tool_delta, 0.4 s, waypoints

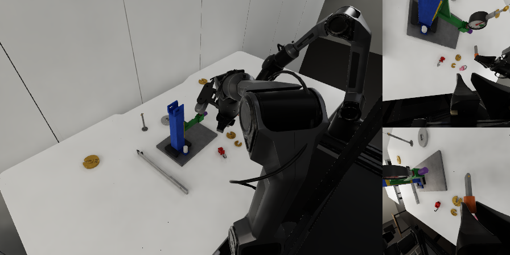R 191 612 725, -52 80 -29, 64 59 49, 19. L 117 501 557, 10 91 40, 42 -40 81, 27. Camera 686, 0 69 72, 100 0 0

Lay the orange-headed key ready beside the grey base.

R455474495519492505481 L489534543496486487499
